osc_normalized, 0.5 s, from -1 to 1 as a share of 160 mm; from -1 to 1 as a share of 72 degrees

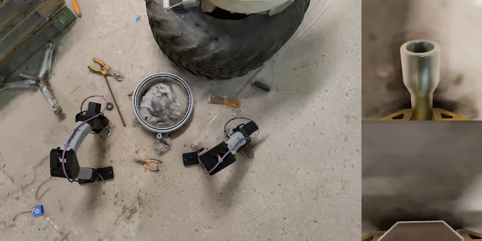R 19 -543 13, -40 -25 -88, 54 -84 -1, 41. L 274 215 12, 0 0 -100, 63 -78 0, 10. Camera 111 -217 1361, 8 -1 -100, -17 -99 -1

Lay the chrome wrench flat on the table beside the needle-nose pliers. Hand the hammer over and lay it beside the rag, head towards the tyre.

[0.123, 0.195, 0.384, 0.041, -0.048, -0.068, 1.00, -0.163, -0.150, 0.348, 0.006, 0.008, -0.194, 1.00]
